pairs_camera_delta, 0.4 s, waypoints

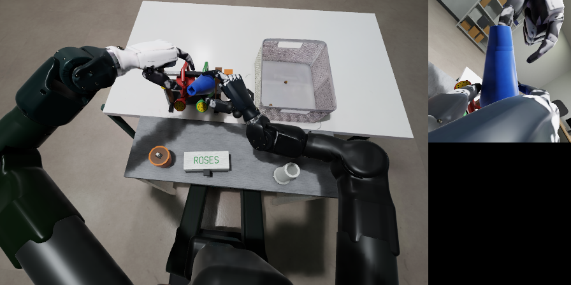R -28 -161 525, -96 -22 19, 11 -87 -48, 52, tips -15 72 175, -17 142 183, -23 96 122, -42 99 120, -60 102 115. L -73 -165 476, 52 34 78, 55 -84 0, 50, tips -4 89 170, -7 155 180, 4 105 117, 24 109 118, 42 111 116. Camera 717, -1 -36 -93

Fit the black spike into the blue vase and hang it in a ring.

R: position x=-13 y=+21 z=-17 rotation rx=+20.0 ry=+11.4 rz=-12.8 grip=-52 index index_x=+0 index_y=+0 index_z=+0 | L: position x=-1 y=-1 z=+0 rotation rx=+0.1 ry=-0.2 rz=-0.2 grip=+7 thumb thumb_x=+0 thumb_y=+1 thumb_z=+0
